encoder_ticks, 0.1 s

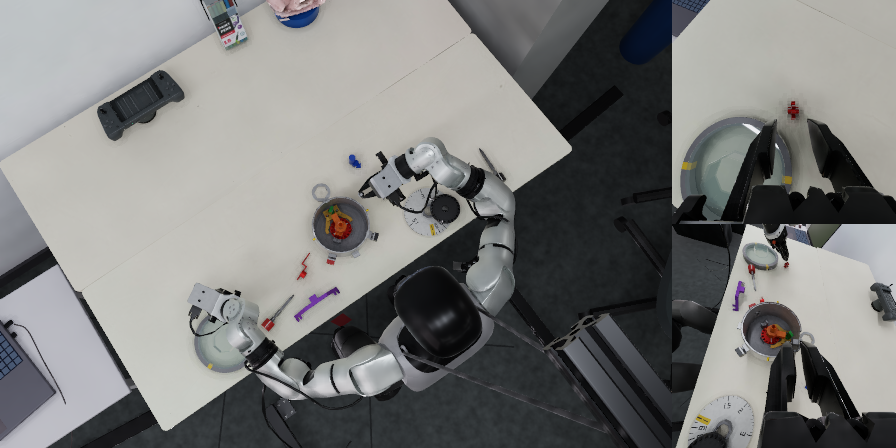R joints -62 -54 21 -4 22 33 76, 312 -59 193, 13 78 -61, 97 2 24, 8. L joints -32 54 7 15 -86 60 50, 323 351 52, 51 31 -80, 54 -84 2, 32. Camera 76 163 1440, 17 -10 -98, -56 -83 -1
1345,1430,2292,2001,2299,2424,2908,8,1688,2665,2125,2223,1064,2729,2619,32

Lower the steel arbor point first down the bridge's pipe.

1285,1491,2309,2051,2328,2481,2917,0,1688,2665,2125,2223,1064,2729,2619,32
